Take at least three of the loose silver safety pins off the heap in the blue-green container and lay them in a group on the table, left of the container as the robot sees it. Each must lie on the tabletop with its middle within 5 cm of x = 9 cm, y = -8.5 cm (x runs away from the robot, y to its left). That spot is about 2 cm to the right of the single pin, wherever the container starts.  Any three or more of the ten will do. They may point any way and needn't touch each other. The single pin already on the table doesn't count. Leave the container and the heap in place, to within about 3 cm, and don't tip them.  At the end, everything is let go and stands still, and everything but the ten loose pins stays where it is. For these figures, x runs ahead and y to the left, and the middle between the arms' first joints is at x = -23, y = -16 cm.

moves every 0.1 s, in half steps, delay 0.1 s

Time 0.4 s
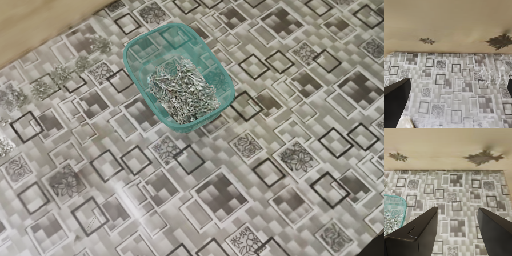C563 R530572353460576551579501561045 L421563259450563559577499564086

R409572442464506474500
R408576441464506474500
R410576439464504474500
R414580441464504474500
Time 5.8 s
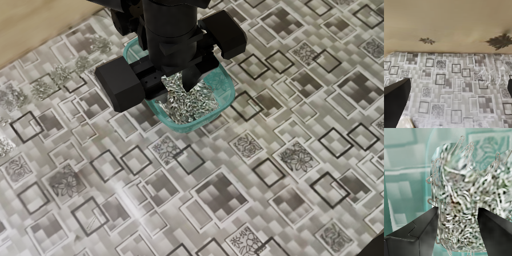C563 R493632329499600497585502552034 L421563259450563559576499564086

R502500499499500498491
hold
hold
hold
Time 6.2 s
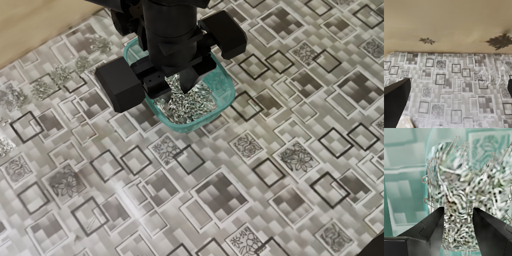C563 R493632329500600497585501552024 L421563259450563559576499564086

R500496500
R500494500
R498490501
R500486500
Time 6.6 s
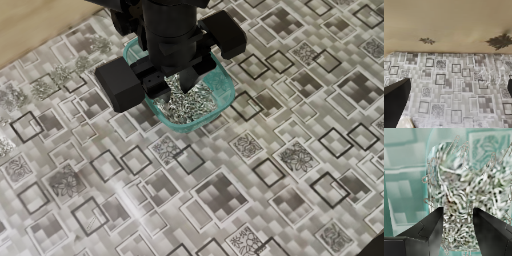C563 R493631329500600497585501552024 L421563259450563559576499564086

R500484500
R499482498
R498486501
R500492500
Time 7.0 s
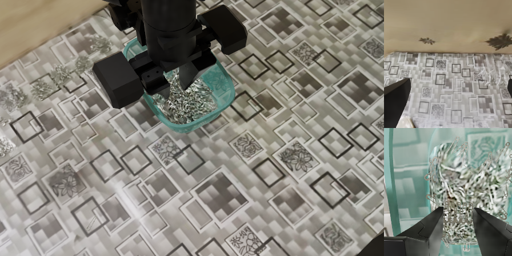C563 R493629329500600497585501552024 L421563259450563559576499564086

hold
hold
R500486500500496500500
R500470503501492502500
R495446489502482503500
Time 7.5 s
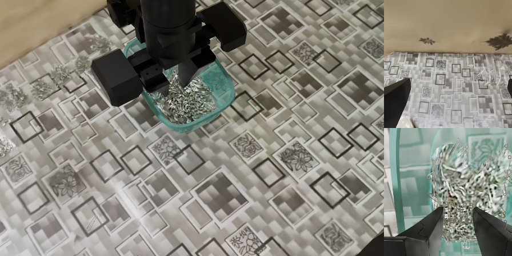C563 R492626329499600497584502554024 L421563259450563559576499564086

R490430480504474502500
R475442444504468502500
R460464413504464502500
R451492395504462502500
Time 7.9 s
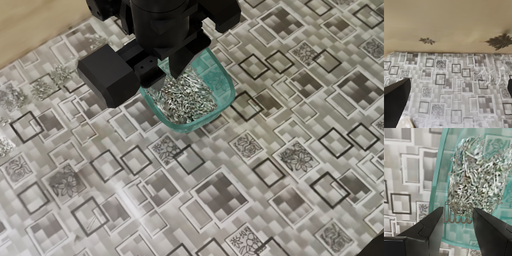C563 R488616319498600499571502570024 L421563259450563559576499564086

R449502394504460502500
R455516399504462502500
R454526402504462502500
R463544421504472502500
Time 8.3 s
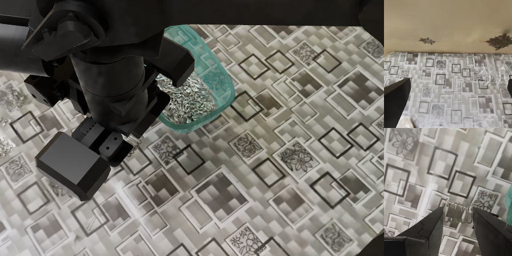C563 R478619299497600501549501587024 L421563259450563559576499564086

R469558433503482500500
R483558466
R493556483
R499538498
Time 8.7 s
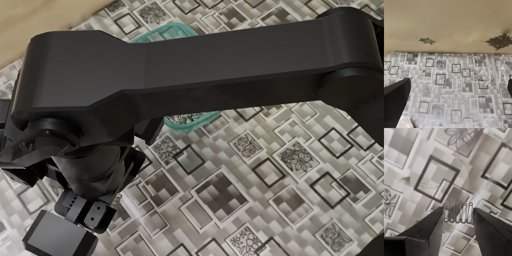C563 R474630290497600502542500591024 L421563259450563559576499564086

R502522499
R500506500
hold
hold
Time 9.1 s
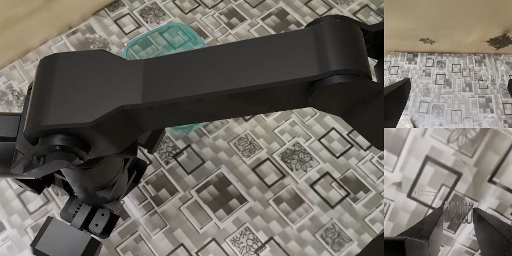C563 R475633290497600502542500591024 L421563259450563559576499564086

hold
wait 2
R500498500500500500510
R500500500500500500510
R498496501
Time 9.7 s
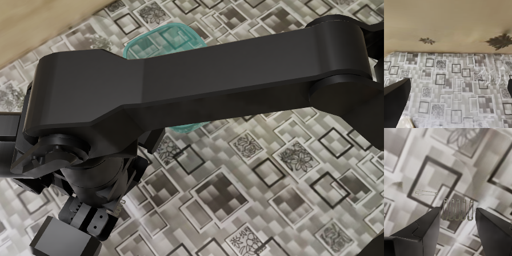C563 R475633290497600502542500591036 L421563259450563559576499564086

R500492500
R503480500501500502500
R504474499501500504500
R504464499502500506500
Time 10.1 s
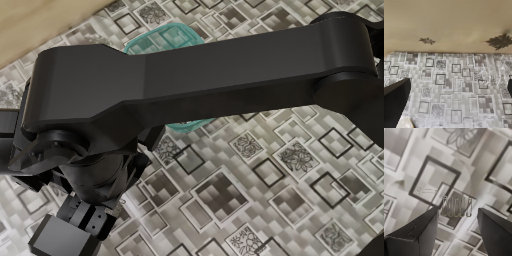C563 R475629290496600502542500591033 L421563259450563559576499564086

R504458499504500505500
R503462498
R503466500501500504500
R502484499
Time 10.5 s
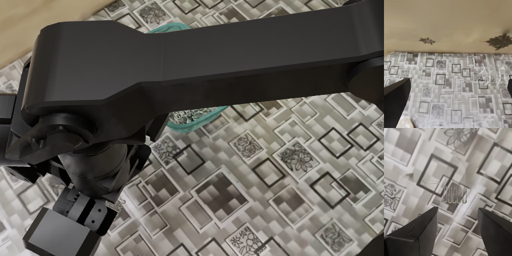C563 R476622290493600504542500591033 L421563259450563559576499564086

R500494500
hold
hold
hold
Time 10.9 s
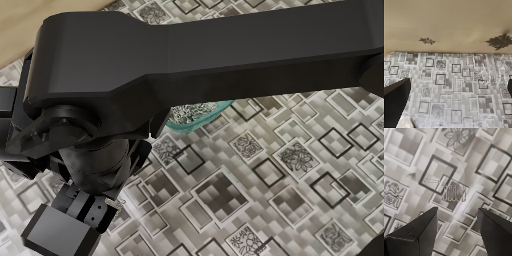C563 R475621290492600504542500591033 L421563259450563559576499564086

hold
hold
hold
hold
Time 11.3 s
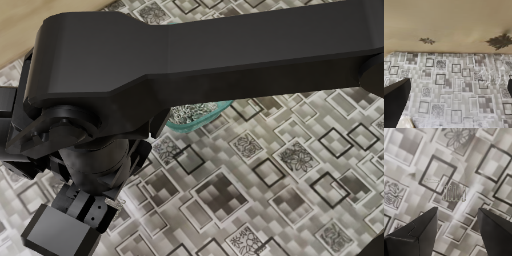C563 R475621290492600504542500591033 L421563259450563559576499564086

hold
hold
hold
hold
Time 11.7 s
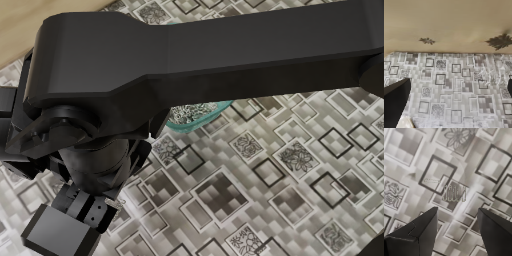C563 R475622290492600504542500591033 L421563259450563559576499564086

hold
hold
hold
hold
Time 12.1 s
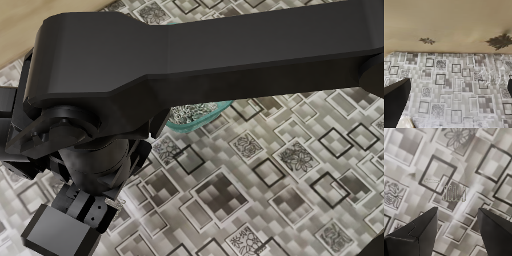C563 R475622290492600504542500591033 L421563259450563559576499564086

done
